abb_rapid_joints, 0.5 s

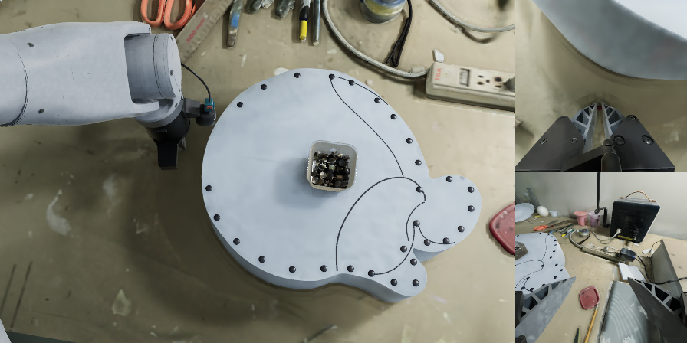R joints 12 34 -11 -119 65 33 31, 354 -414 210, 77 27 -58, 35 -94 4, 82. L joints 150 64 -113 -94 -77 25 -30, 417 187 13, 2 -7 -100, -98 -21 0, 8. Camera 118 4 852, 31 5 -95, 16 -99 0
T_ROB_R: MoveAbsJ [11.7,34.2,-10.9,-119.0,64.9,32.9,31.0], vmax, fine, tool0;
T_ROB_R: g_MoveTo 82.1;
T_ROB_L: MoveAbsJ [150.5,64.1,-113.2,-93.9,-76.7,25.4,-30.4], vmax, fine, tool0;
T_ROB_L: g_MoveTo 8.1;

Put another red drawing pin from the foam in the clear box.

T_ROB_L: MoveAbsJ [145.5,63.6,-112.9,-95.7,-76.7,26.7,-33.8], vmax, fine, tool0;
T_ROB_L: g_MoveTo 2.2;
